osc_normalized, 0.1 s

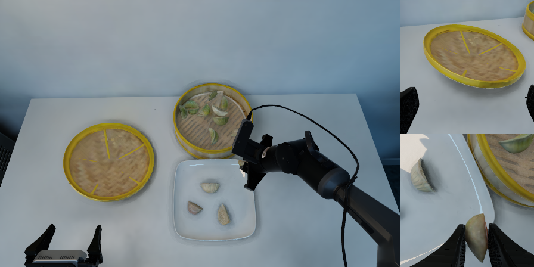R 333 -131 117, 27 27 -92, 89 -44 14, 21. L 174 288 149, 93 -3 -36, -5 -100 -6, 99. Camera 88 -1 773, 46 -1 -89, -4 -100 0

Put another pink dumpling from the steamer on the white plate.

[-0.050, 0.033, -0.098, -0.004, 0.002, 0.079, 0.67, 0.000, 0.000, 0.000, 0.000, 0.000, 0.000, -1.00]
